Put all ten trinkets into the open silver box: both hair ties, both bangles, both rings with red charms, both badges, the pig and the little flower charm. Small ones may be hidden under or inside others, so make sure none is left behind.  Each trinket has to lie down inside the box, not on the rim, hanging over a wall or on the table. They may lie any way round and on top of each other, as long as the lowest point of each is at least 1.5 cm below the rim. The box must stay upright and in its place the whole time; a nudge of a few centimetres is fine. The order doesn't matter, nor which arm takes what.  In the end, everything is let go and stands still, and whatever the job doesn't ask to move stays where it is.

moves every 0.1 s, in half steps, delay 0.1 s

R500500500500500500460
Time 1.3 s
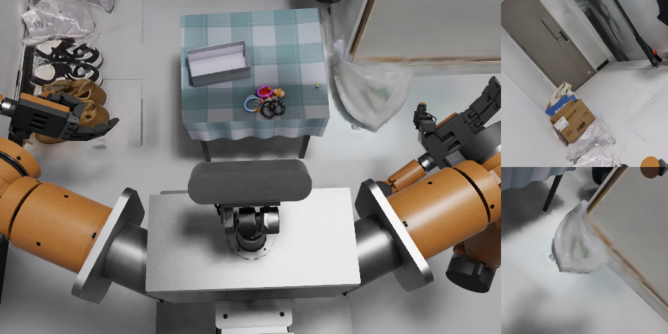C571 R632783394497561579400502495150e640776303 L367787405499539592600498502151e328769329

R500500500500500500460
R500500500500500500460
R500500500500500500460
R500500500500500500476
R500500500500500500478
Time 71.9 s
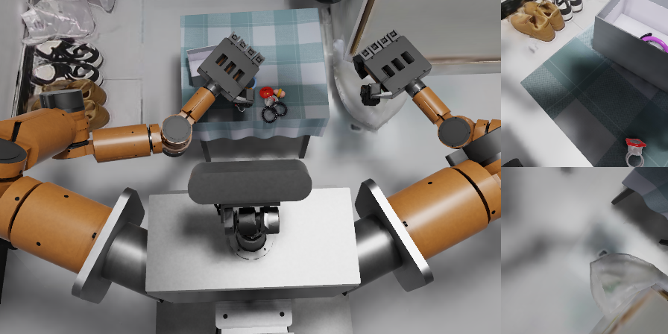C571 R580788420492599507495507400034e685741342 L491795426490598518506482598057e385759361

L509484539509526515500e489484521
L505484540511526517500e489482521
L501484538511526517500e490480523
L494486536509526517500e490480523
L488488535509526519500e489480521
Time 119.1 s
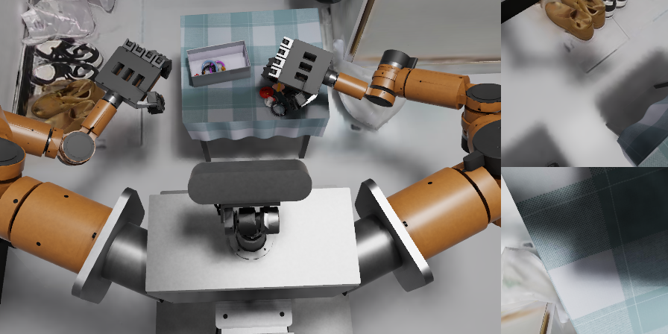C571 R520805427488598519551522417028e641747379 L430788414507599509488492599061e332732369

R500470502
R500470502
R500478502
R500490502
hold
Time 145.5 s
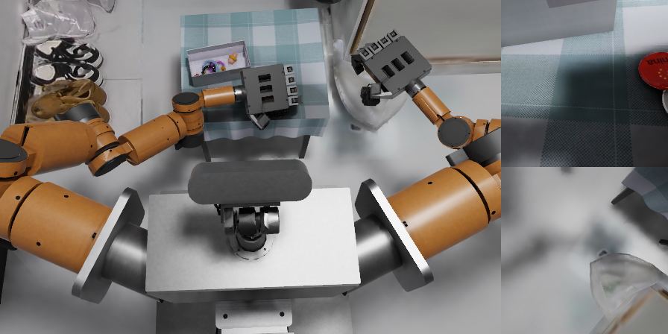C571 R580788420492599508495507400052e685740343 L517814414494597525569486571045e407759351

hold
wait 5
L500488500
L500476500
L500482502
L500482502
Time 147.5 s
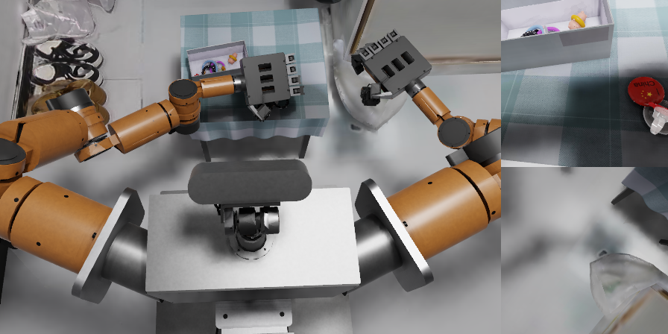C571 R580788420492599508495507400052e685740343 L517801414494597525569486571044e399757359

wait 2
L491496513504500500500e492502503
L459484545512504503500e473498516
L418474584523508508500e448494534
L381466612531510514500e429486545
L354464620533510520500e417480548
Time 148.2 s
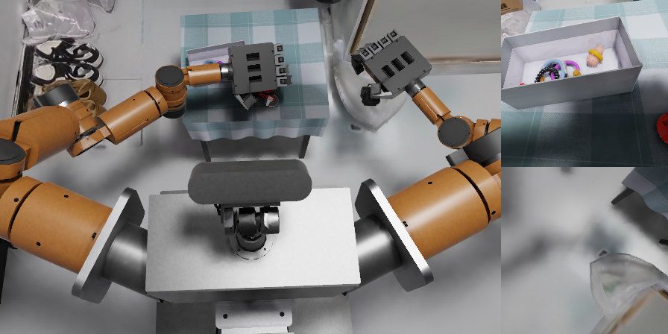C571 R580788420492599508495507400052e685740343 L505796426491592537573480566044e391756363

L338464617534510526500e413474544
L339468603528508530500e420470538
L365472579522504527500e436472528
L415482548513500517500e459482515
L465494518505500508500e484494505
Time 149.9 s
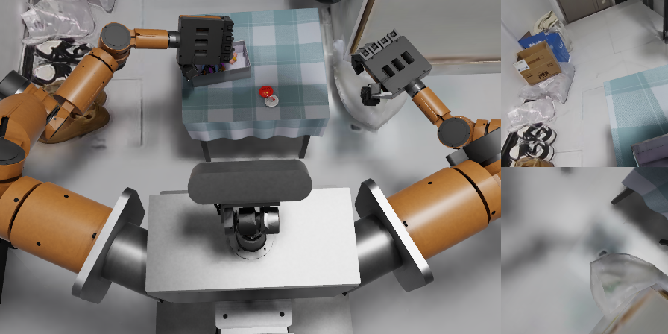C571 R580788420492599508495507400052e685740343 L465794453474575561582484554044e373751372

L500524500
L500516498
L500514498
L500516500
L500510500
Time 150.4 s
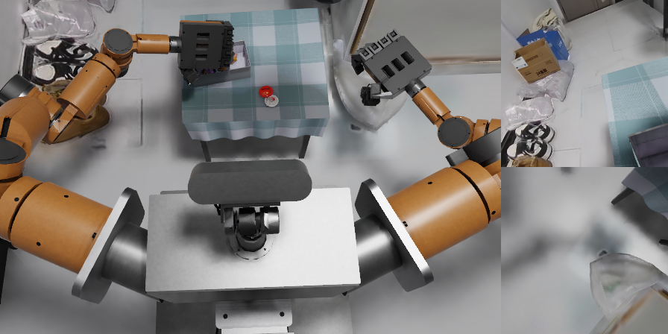C571 R580788420492599508495507400052e685740343 L465799453474575561582484555044e374753370

L500504500500500500516
L500500500500500500516
hold
hold
hold
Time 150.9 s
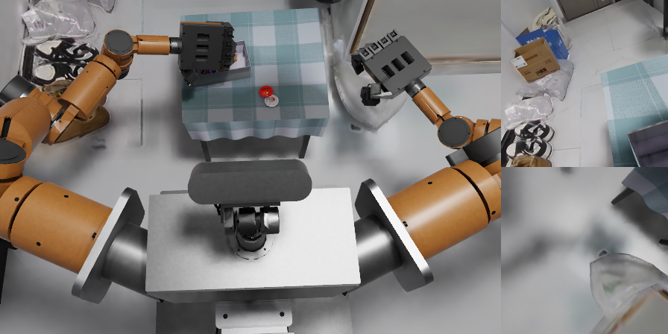C571 R580788420492599508495507400052e685740343 L465800453474575561582484555060e375753370

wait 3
L500488500
L500476500
L500476500
L500476500500500500495
L500472502500500500495
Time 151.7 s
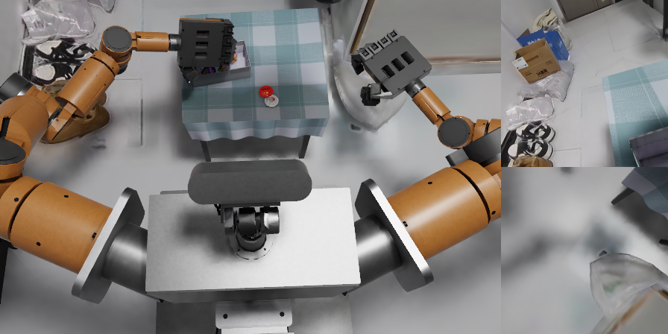C571 R580788420492599508495507400052e685740343 L465796453474575560582484555057e373752371

L500474502
L500486500
hold
hold
hold
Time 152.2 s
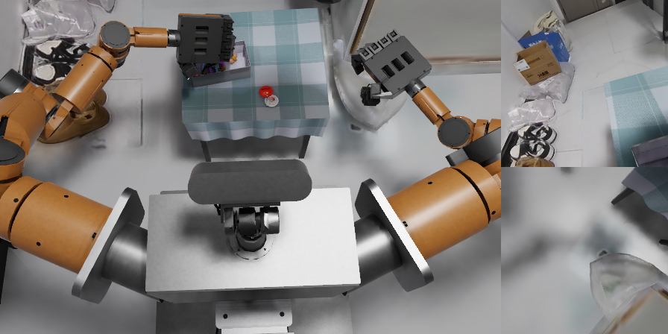C571 R580788420492599508495507400052e685740343 L465792453474575560582484555054e372750372

L502502500e500502498
L512504497498496498500e504504498
L524504494496490496500e508504495
L537506487494488494500e512504495
L547508483493486492500e516504495
L555508478491484491500e520506493
L560506472489482489500e524506492
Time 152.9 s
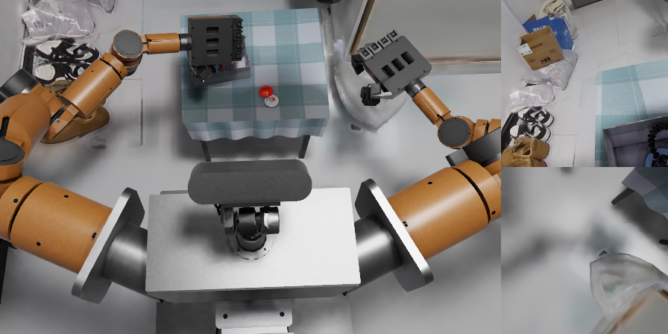C571 R580788420492599508495507400052e685740343 L473794450472580553574484565054e376751371

L564504468489480485500e523504490
L568502463489478485500e525504490
L569500457487478483500e529502490
L571492455489480481500e529502490
L567492449489480481500e529502490
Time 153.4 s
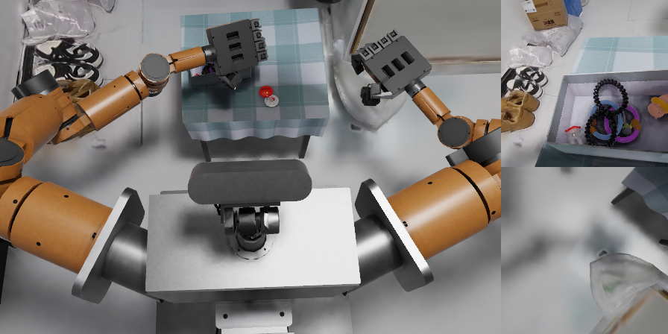C571 R580788420492599508495507400052e685740343 L491794441475589537556482581054e382752369

L563488448489480479500e527500490
L559484450491480479500e527500490
L555482448491482479500e527500490
L549482449491484479500e524500492
L539480455493486478500e522498493
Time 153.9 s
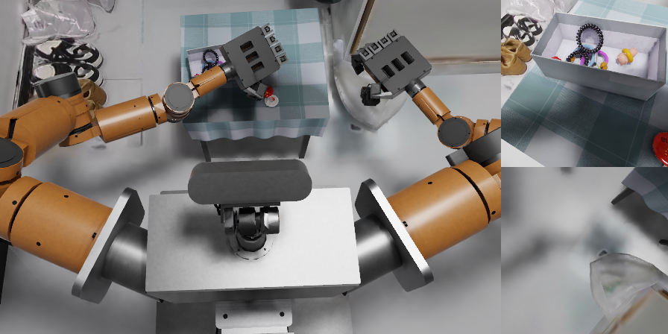C571 R580788420492599508495507400052e685740343 L506790428489597523535482592054e390752366

L533480458495488480500e518498495
L528482464497490484500e518498495
L522486470497492486500e514498495
L515490479497496490500e510500497
L509494487e506500498
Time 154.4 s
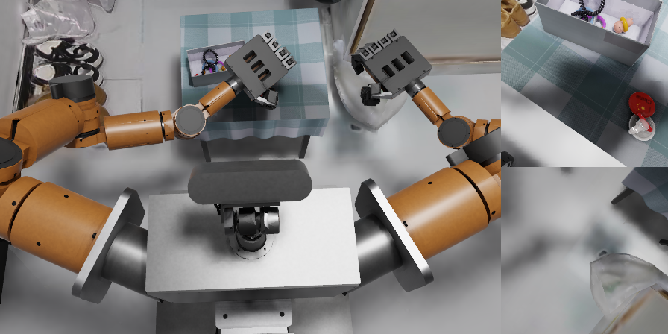C571 R580788420492599508495507400052e685740343 L514785418503598518523482596054e394752365

L504498494e502500500
hold
hold
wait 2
L500506502500498498500e502502498
L500528504e506506494
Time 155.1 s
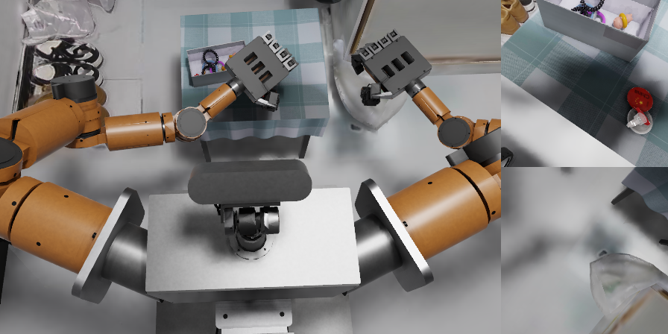C571 R580788420492599508495507400052e685740343 L515785417504598518522482596054e394752365

L500552504e507508489
L498564502e509508487
L498564498e509508487
L498544496e507506491
L498518498e502502498
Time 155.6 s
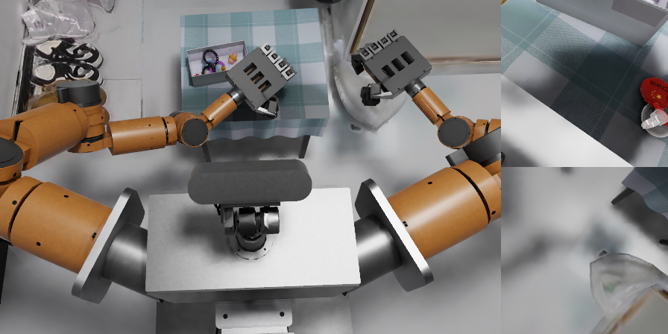C571 R580788420492599508495507400052e685740343 L515798417505598518521482596054e396754362

hold
hold
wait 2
L494510500
L488520503
L488518505
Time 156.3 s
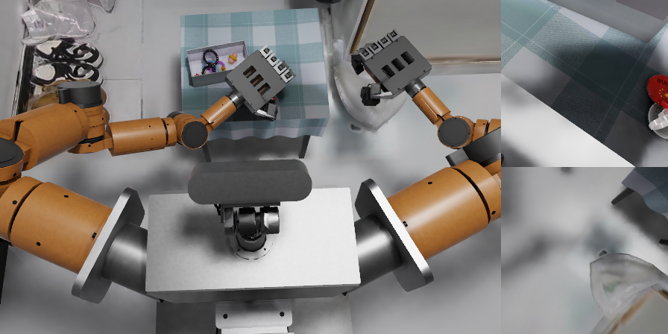C571 R580788420492599508495507400052e685740343 L514801417505598518522481596054e396754362

L488518503
L488524503
L488528503
L488524503
L494524502
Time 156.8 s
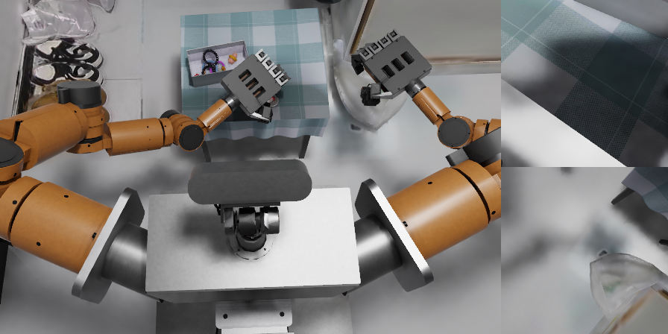C571 R580788420492599508495507400052e685740343 L511807418505598518522481596054e395754362

L498528502
L500522500
L500514500
L500508502500500502495
L500504506500500502495
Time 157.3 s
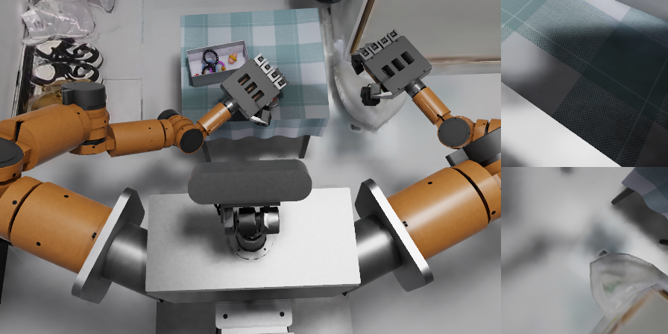C571 R580788420492599508495507400052e685740343 L510813418504598518522482596052e397754361

L500502506500500500495
L500502504500500500495
L500502502500500500495
L502500500500500500495
L500500500500500500495
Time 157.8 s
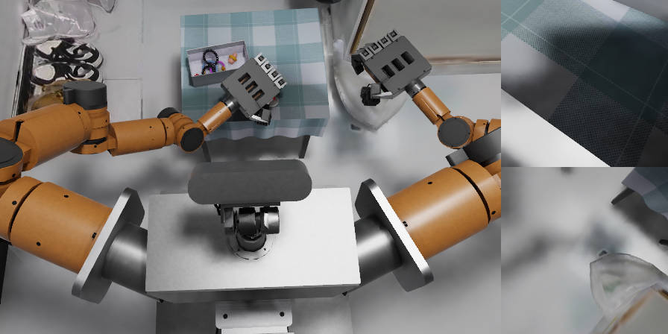C571 R580788420492599508495507400052e685740343 L510813419504598518522482596039e398753362

L500500500500500500495
L500500500500500500495
hold
hold
hold
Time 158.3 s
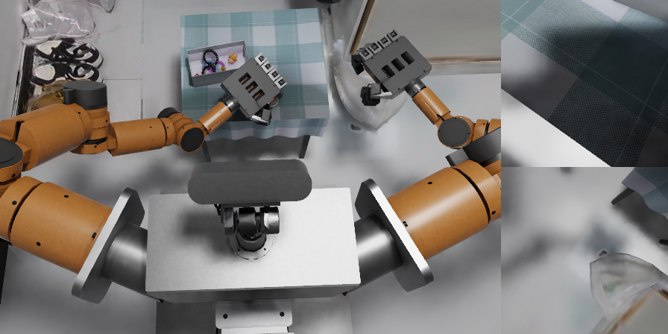C571 R580788420492599508495507400052e685740343 L510813419504598518522482596030e398753362

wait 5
L500488500
L500476500
L500476500
L500476500
L500474500
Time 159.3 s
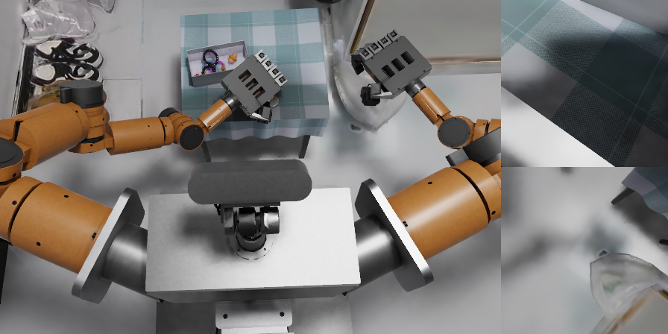C571 R580788420492599508495507400052e685740343 L510809419504598518522481596030e396753362

L500472500
L500472500
L500472500
L500474500
L500482500
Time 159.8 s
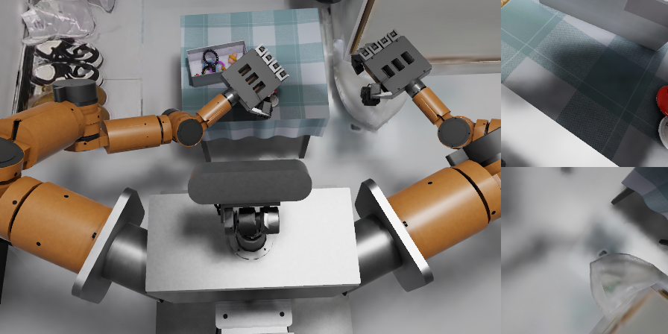C571 R580788420492599508495507400052e685740343 L510801419504598518522481596030e393754363

L500480500e492510495
L500474500e492510495
L498474500
L500472500
L500472500
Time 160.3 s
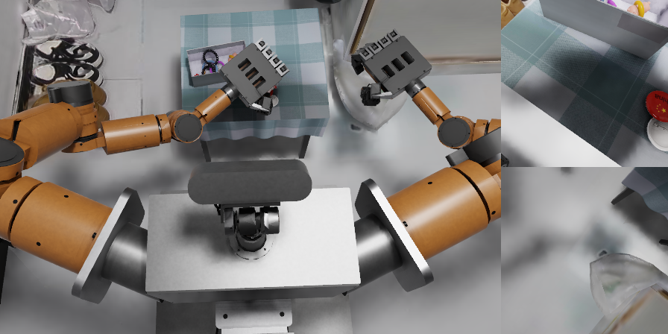C571 R580788420492599508495507400052e685740343 L510795419504598518522481596030e391755363

L500472500
L500480500
L500480500
L500476500
L500476500
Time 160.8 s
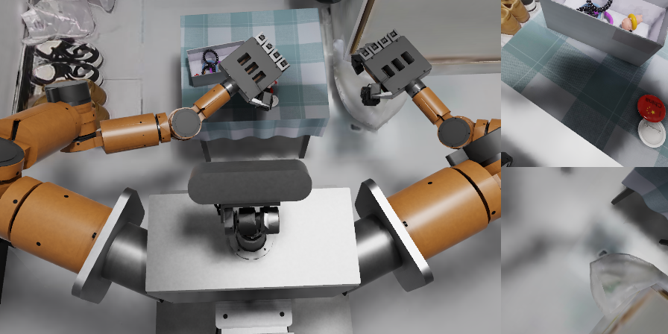C571 R580788420492599508495507400052e685740343 L510788419504598518522482596030e391755363

L500486500
L500496500
hold
hold
L500500502e498498502
L498500506500504502500e498498504
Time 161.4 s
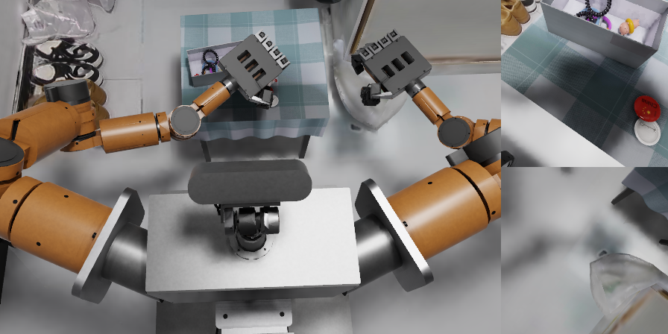C571 R580788420492599508495507400052e685740343 L510786419504598518522482596030e390755364

L497502512502508506500e494496506
L493506521505508510500e495494508
L490506525505510512500e495492510
L486508529503512514500e491490513
L480510533503514516500e489488515
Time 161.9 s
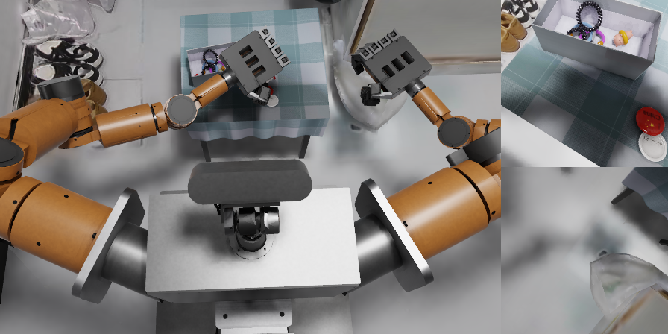C571 R580788420492599508495507400052e685740343 L509787424497598521531481593030e389753366

L474510536505516518500e487488515
L467510538505516520500e487486517
L461512539504516522500e487484519
L454512537502518522500e485482519
L445512542502518524500e483478521
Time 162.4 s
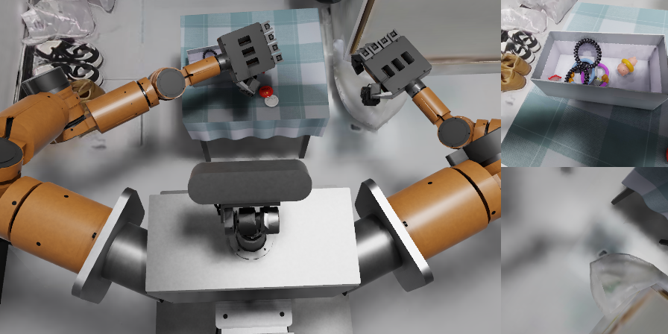C571 R580788420492599508495507400052e685740343 L501791433483595526550486586030e385750370

L442510534497518520500e483480519
L434508533500518522500e481482517
L432506527498516522500e483480517
L430504525497516520500e483480517
L429502519497516518500e483482515
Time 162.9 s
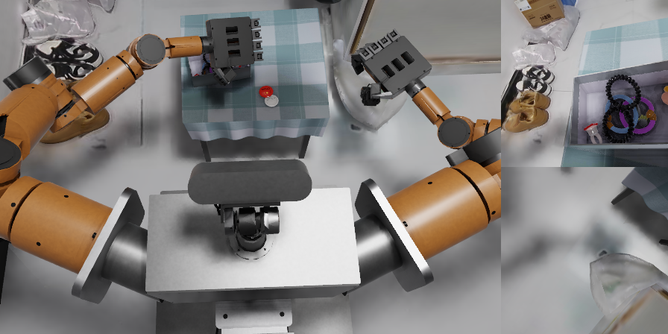C571 R580788420492599508495507400052e685740343 L484793440468590529566499575030e381745375

L431500515495514516500e485482513
L435498513495512514500e487482513
L442496508495510512500e489484511
L448494506495510510500e491486511
L458494503495508508500e493488509
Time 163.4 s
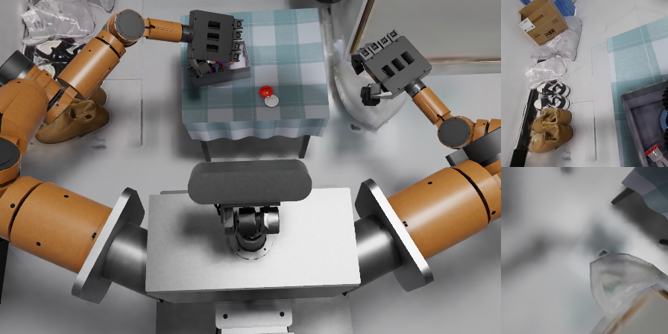C571 R580788420492599508495507400052e685740343 L466793443459586530574512566030e377741378

L470496502496504506500e494492506
L482498501e496496502
L494498500e498498502
L498500500
hold
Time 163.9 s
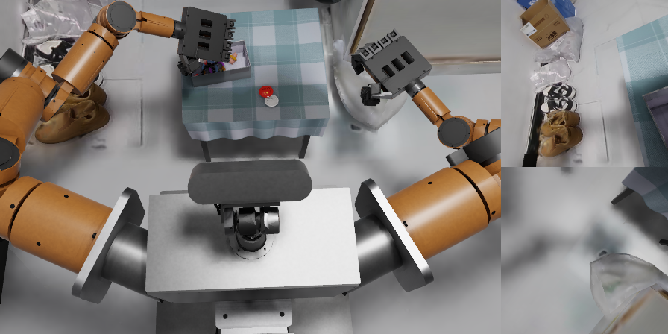C571 R580788420492599508495507400052e685740343 L461792443457585530576516563030e376739379

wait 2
L500512500
L500524500
L500524500
L500524500
L502526498
L502528498
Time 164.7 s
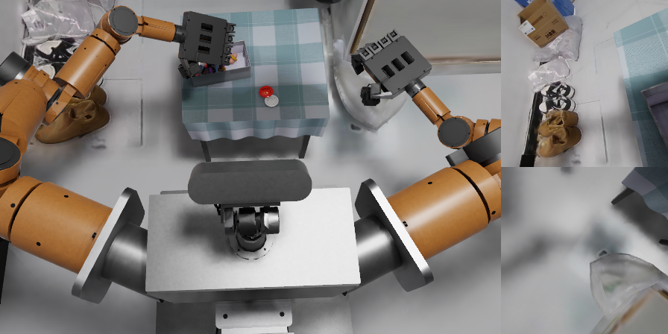C571 R580788420492599508495507400052e685740343 L461798444457585530576516563030e377741378

L500522500
L500516498
L500508498500500500517
L500504500500500500517
L500500500500500500505
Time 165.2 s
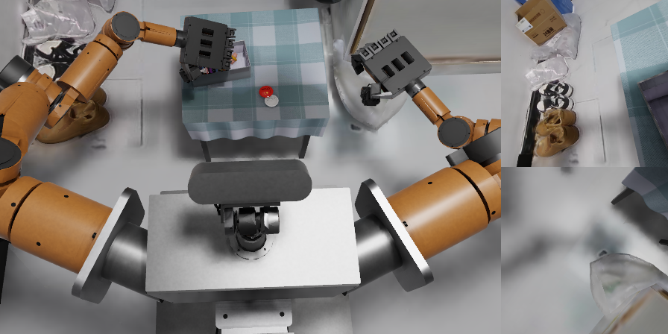C571 R580788420492599508495507400052e685740343 L461803443457585530576516563044e377743377

hold
hold
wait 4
L500488500
L500476500
L500476502
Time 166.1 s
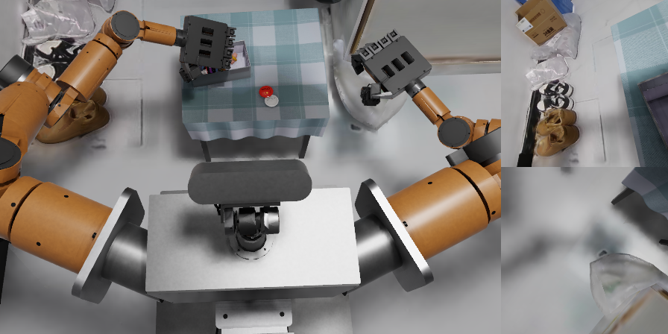C571 R580788420492599508495507400052e685740343 L461801443457585529576516563046e377743377

L500476502
L500474500
L500472502
L500472502
L500472500
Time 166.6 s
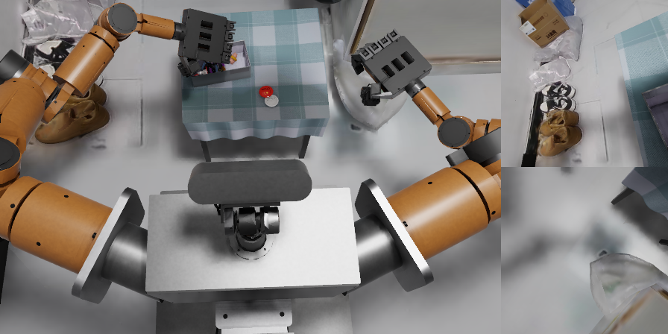C571 R580788420492599508495507400052e685740343 L461794443457585529576516563046e376740379

L500472500
L500484502
L500484502
L500476500
L500470500
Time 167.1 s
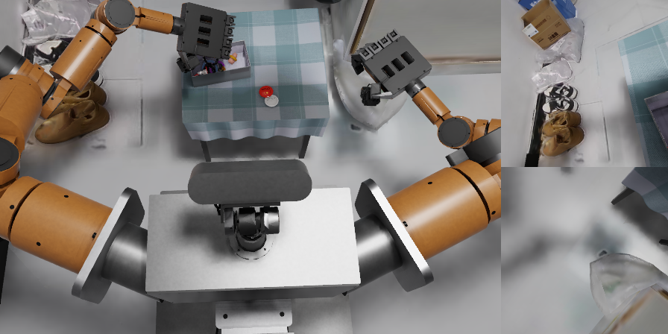C571 R580788420492599508495507400052e685740343 L461788443457585529576516563046e375737380

L500470500
L500472502
L500472502
L500484500
L500484500500500500540
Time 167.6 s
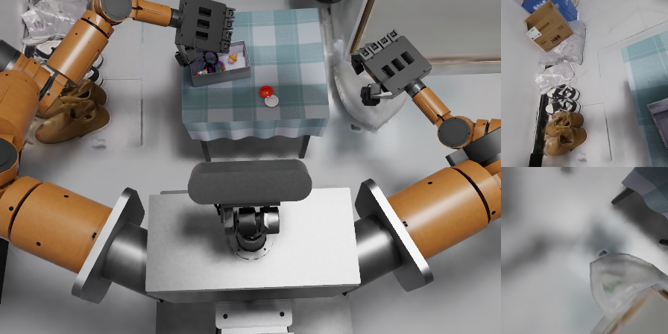C571 R580788420492599508495507400052e685740343 L461781443457585530576516563046e374733382

L500476500500500500540
L500474502500502500540
L500488502500500500540
L500496502500500500540
L500500500500500500529
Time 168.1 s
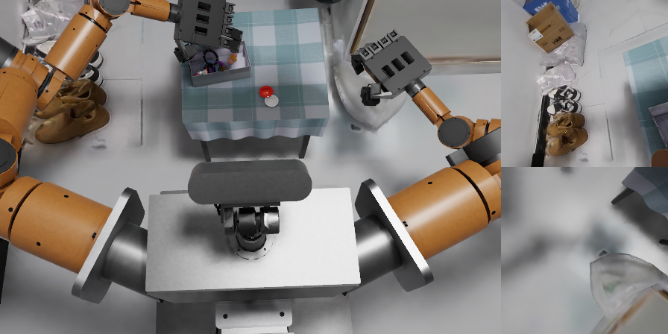C571 R580788420492599508495507400052e685740343 L461777443457585529576517563129e374731383

L500500500500500500513
hold
hold
hold
L504502500e502502500
L512510503500494498500e506506498
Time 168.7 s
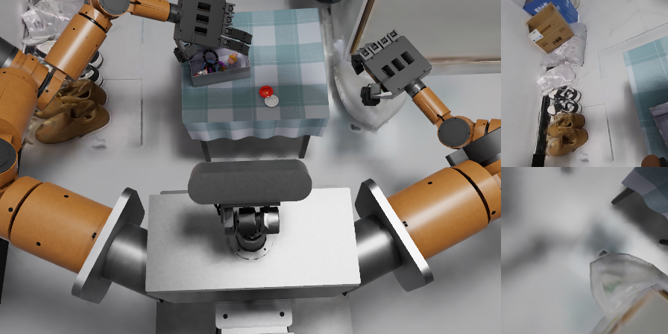C571 R580788420492599508495507400052e685740343 L461777443457585529576517563150e375732383

L526518504500488496500e512514493
L538528505502486494500e519520491
L549534507501484492500e525524486
L556540504499480492500e533528484
L564542502501478488500e535532480
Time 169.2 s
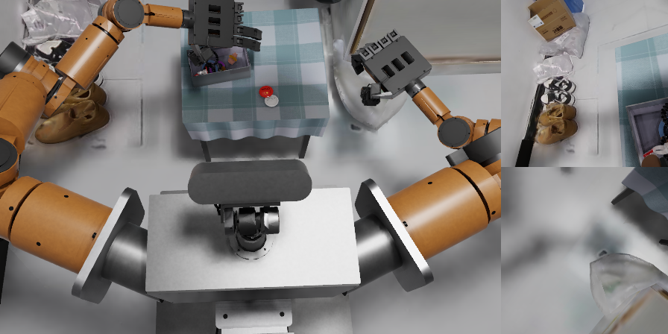C571 R580788420492599508495507400052e685740343 L470783446458588524567512573150e379736380

L570542497503476486500e534534476
L574542495503474484500e540534471
L576534491505476482500e542534469
L575528485505476482500e544534465
L575522481505476480500e546532463
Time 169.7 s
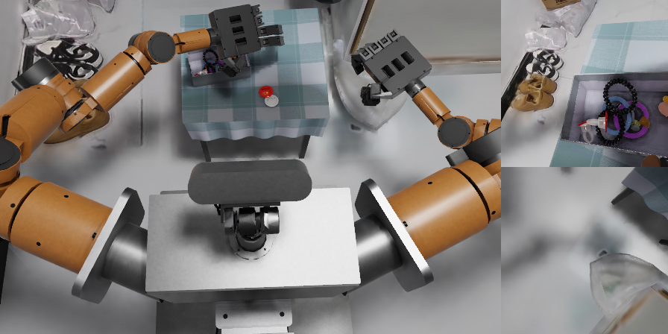C571 R580788420492599508495507400052e685740343 L490793445467593518549500587150e390745373

L575514477506478476500e541530461
L570504473506480476500e539528459
L566498467504482476500e539524459
L560488468506484476500e535522459
L554484464506486476500e533524458
